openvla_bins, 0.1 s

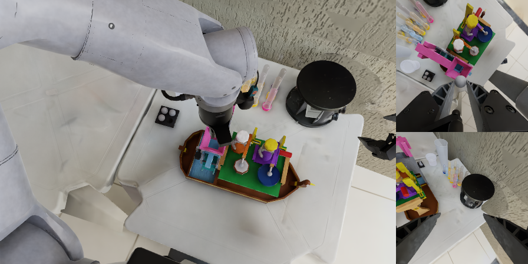R 431 -9 666, -25 -21 94, 81 -59 8, 82. L 32 -1 627, 2 41 91, 24 88 -40, 22. Camera 897, 0 -39 -92

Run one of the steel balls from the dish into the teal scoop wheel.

128 128 128 128 128 128 254 129 132 133 128 128 130 0
